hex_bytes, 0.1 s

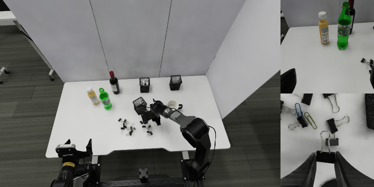R 71 970 409, -3 99 14, -30 -14 94, 24. L -320 771 199, -4 46 88, 100 4 3, 99. Camera 1040, -2 85 53, 100 2 0

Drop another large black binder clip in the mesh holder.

7FC8067FE800800800D6A800800800800800800000
